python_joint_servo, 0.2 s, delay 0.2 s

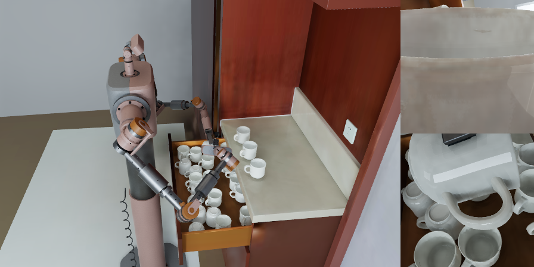R joints 138 -58 -137 -95 95 66 -37, 390 -79 313, 2 83 -56, 98 -12 -14, 78. L joints -98 -82 127 -106 -67 59 -21, 400 5 271, 4 -95 -31, -21 -31 93, 77. Camera 111 -1554 1440, 12 82 -56, 99 -14 0
right.servo_j([2.417, -1.015, -2.396, -1.662, 1.656, 1.155, -0.639])
right.gripper.move(0.078)
left.servo_j([-1.708, -1.425, 2.222, -1.851, -1.174, 1.023, -0.372])
left.gripper.move(0.077)

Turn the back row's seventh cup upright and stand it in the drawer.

right.servo_j([2.422, -1.018, -2.401, -1.654, 1.655, 1.171, -0.607])
right.gripper.move(0.044)
left.servo_j([-1.700, -1.418, 2.218, -1.846, -1.202, 1.008, -0.048])
left.gripper.move(0.046)
